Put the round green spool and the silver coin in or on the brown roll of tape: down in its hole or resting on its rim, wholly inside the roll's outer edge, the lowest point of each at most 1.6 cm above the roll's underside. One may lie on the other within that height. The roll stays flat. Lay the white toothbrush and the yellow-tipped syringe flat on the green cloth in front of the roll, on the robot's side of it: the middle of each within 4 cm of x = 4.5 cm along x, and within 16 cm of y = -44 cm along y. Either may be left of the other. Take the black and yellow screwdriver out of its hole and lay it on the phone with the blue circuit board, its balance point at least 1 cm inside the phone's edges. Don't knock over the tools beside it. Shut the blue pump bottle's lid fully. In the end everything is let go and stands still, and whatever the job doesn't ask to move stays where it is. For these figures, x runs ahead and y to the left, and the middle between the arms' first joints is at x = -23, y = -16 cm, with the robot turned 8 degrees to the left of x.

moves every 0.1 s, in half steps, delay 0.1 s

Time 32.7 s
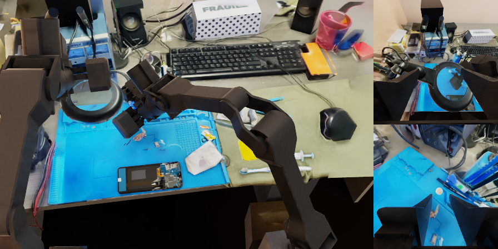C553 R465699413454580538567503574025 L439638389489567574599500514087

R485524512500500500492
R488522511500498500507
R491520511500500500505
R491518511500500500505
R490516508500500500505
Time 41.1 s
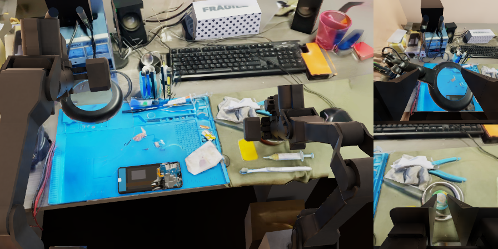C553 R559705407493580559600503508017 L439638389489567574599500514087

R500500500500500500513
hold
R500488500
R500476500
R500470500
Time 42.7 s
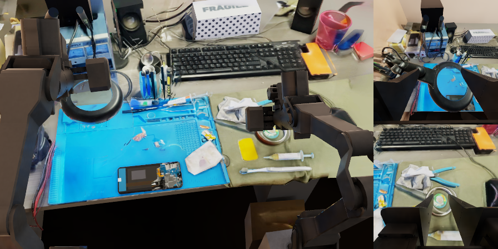C553 R558694407493580559600503508030 L439638389489567574599500514087

R430482554517476511500
R396474573523464516500
R370470577528456519500
R347468574532450521500
R337468560532448524500
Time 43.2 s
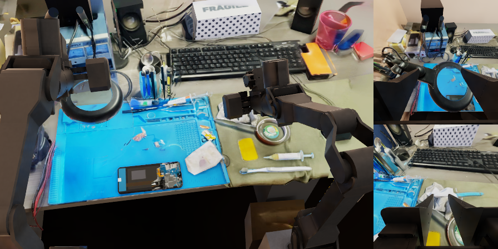C553 R536689422467567567593511535030 L439638389489567574599500514087

R337468543532448524500
R346472525530450520500
R367480508525458517500
R399486500520466513500
R440490496513480509500
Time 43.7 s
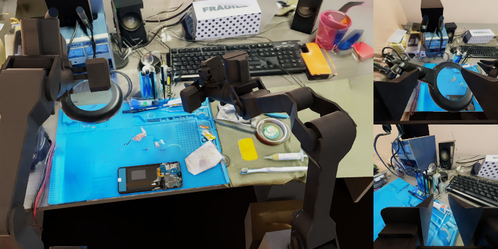C553 R501684430430541558568513572030 L439638389489567574599500514087

R475498498505492503500
R496500499
hold
hold
hold
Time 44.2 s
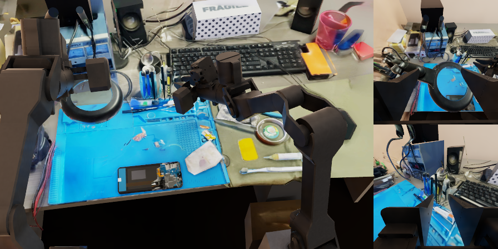C553 R496684430426537556563512576030 L439638389489567574599500514087

hold
R490504508
R483508515
R481508518503500499500
R483508515
R489504509
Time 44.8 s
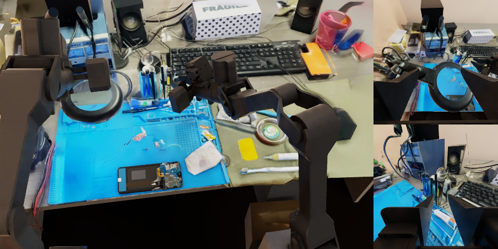C553 R493685432426537556563512577030 L439638389489567574599500514087

R492504509
R488504511
R493502510
R493502507
R490504508
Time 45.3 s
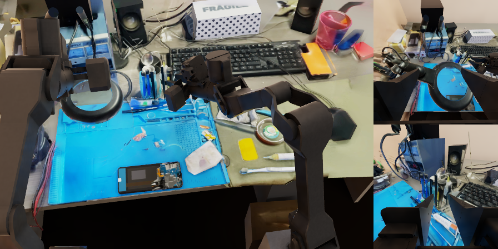C553 R490686434426537556563511577030 L439638389489567574599500514087

R491504511
R491502511
R493500507
R496502502500500500470
R499500502500500500470
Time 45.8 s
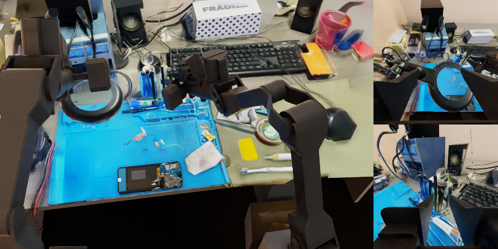C553 R489687436426537556563511577023 L439638389489567574599500514087

R499500502500500500484
R503500502500500500490
R503498502500500500490
R502500501500500500490
R499500497506500499490
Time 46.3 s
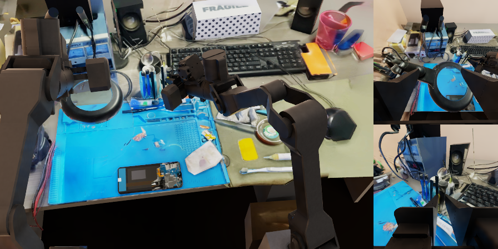C553 R488687436425537555562511578011 L439638389489567574599500514087

R499500494511500498490
R498500492512500496490
R499502494507500497490
R499494497
R501484498
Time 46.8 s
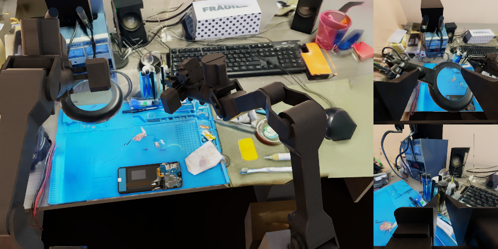C553 R488687434425534557562505578011 L439638389489567574599500514087

R500478500
R500478500
R500486500
R500492500
R498496499
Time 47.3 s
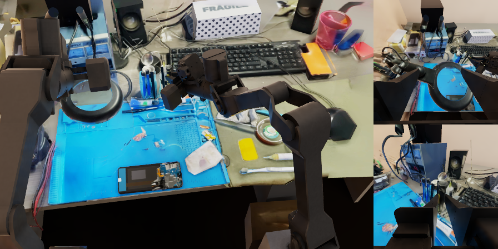C553 R488684435426535558563505577011 L439638389489567574599500514087

hold
hold
R497488501
R498466511
R498432521
R502404523
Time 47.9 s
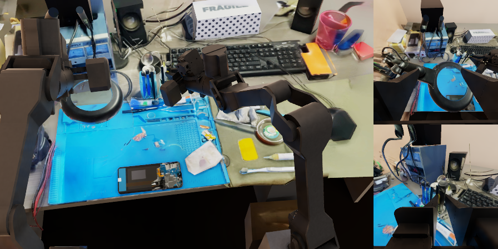C553 R488680436426535558563505578011 L439638389489567574599500514087

R507386519
R509380511
R514386504
R514410497
R509442497
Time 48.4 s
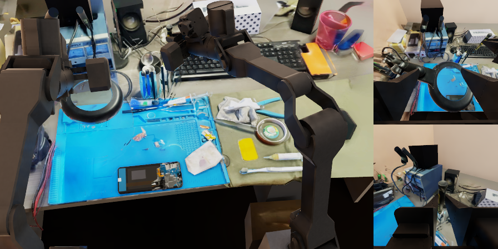C553 R490653441426534558563505578011 L439638389489567574599500514087

R504476498
R499496497
hold
hold
hold
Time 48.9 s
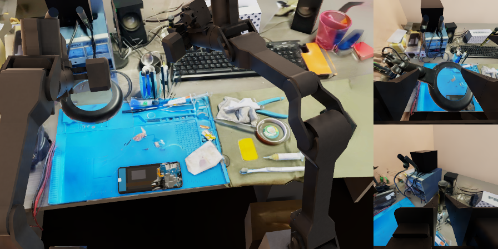C553 R491648440426535558563505578011 L439638389489567574599500514087

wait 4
R494502506500502500490
R482504527500506500490
R465512549500510500490
R449520562500512500490
R440526565498514499490
R438534564498516499490
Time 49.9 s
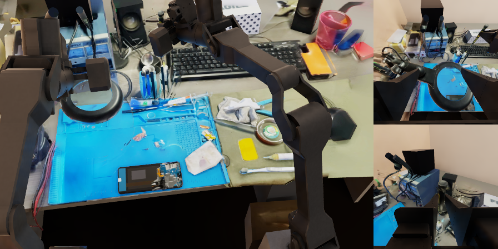C553 R482651450430535562568504574011 L439638389489567574599500514087

R443534553500514500490
R453530541500512500490
R472522524500508500490
R489506512
R498504503
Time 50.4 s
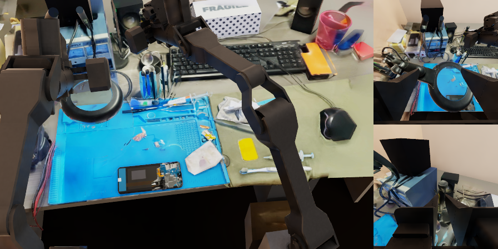C553 R471658459437536569574503567011 L439638389489567574599500514087

hold
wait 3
R501510498
R499524497
R501530496
R501524491
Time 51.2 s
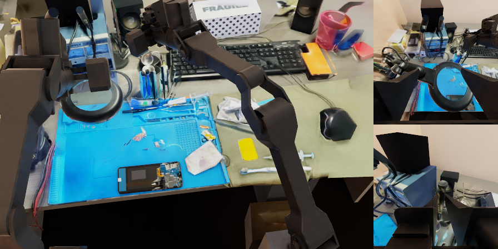C553 R471661459437536569575503567011 L439638389489567574599500514087

R501520488
R501504488
R502494487
R502488487
R503488488
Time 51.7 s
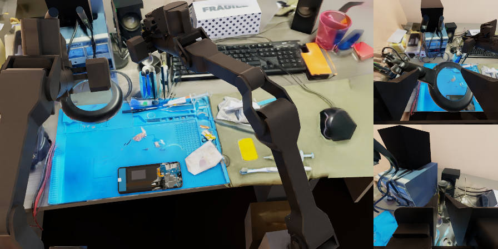C553 R471664457437536569574503567011 L439638389489567574599500514087

R502488487
R501490484
R503492485
R503496485
R504496483
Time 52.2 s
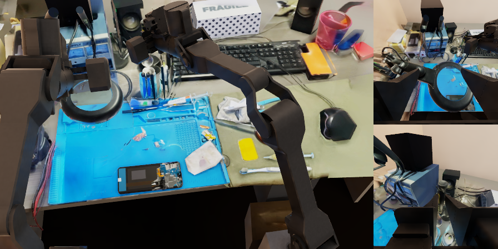C553 R472661453437535569575503567011 L439638389489567574599500514087

R502500482
R501502481
R502502479
R503506481
R504506483
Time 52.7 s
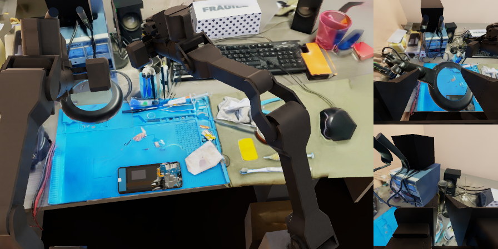C553 R472661448437535569575503567010 L439638389489567574599500514087

R502512487
R502512487
R501516488
R499520490
R502520494
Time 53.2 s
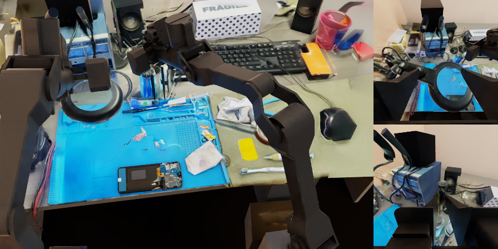C553 R473663445437535569575503566010 L439638389489567574599500514087

R501518496
R499514497
R498518499
R500516500
R501512498
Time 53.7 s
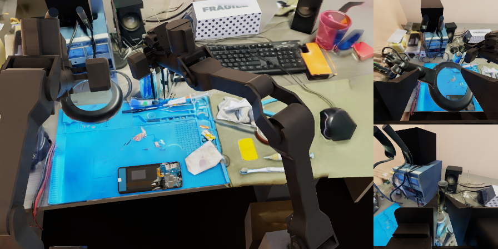C553 R473665444437534570575503567010 L439638389489567574599500514087

R502500497
R502486497498496499490
R503480495501496498490
R505474496503496499490
R506470499504496501490
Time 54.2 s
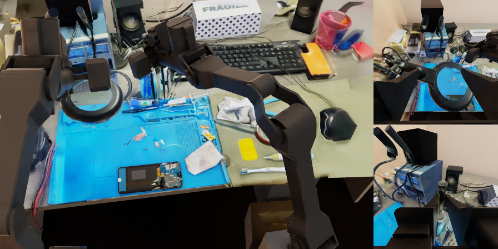C553 R473664444436535568573503568010 L439638389489567574599500514087

R504474498
R509478494504494501490
R516480494507492500490
R520478492510490499490
R519478493510490499490
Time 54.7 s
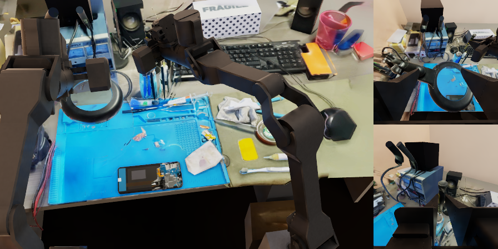C553 R476658443432531566570500571010 L439638389489567574599500514087

R513484494507492500490
R516486494507492500490
R522486493508490498490
R523484491510488499490
R523482491510490499490
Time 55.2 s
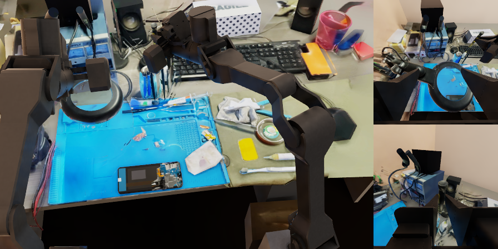C553 R480654441427527563565496576010 L439638389489567574599500514087

R519486493507492500490
R511492495504496501490
R504498498
hold
hold
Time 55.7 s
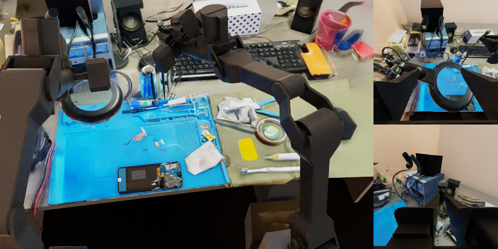C553 R484651440424523560560492579010 L439638389489567574599500514087

hold
R500502500
R497506498492500502490
R491512492485500504490
R487522487478500507490
R483532482471502507490
R481536475463502509490
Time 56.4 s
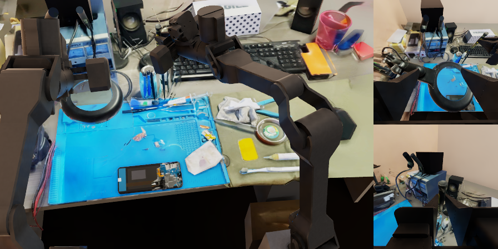C553 R482653438423527558561503579010 L439638389489567574599500514087

R477540470457504510490
R477544466453506512490
R478548461449508512490
R477552456445510511490
R477554451441512509490
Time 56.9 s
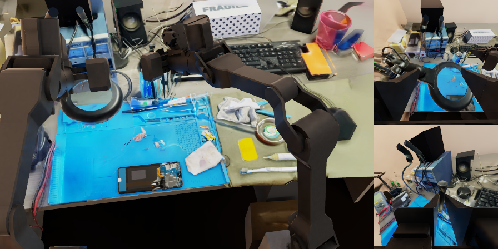C553 R477663430424542549564538567010 L439638389489567574599500514087

R479556445440514508490
R483556443438518507490
R486556438437522504490
R488556435437524501490
R492556432438526499490
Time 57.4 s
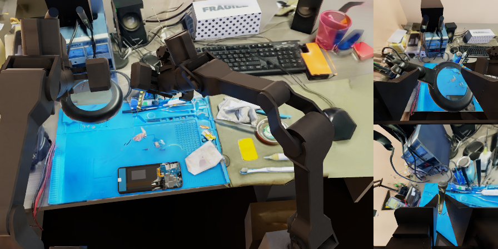C553 R472675416428561534570566527010 L439638389489567574599500514087

R494552429439528498490
R499550430441530494490
R502546429443532491490
R508542431447532489490
R509538432450532488490
